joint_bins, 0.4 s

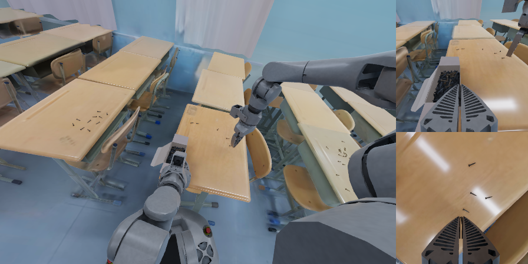R joints 60 -66 -132 -93 105 -65 -7, 444 -397 43, 0 0 -100, 33 -94 0, 5. L joints 82 1 44 -138 16 58 10, 379 -103 55, 73 -34 -60, -43 -90 0, 2. Base. Head -18 48. Camera 53 8 613, 63 -29 -72, -26 -95 17

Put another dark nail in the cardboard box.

129 132 127 127 128 125 132 0 128 128 128 128 128 128 128 0 128 128 128 128 128
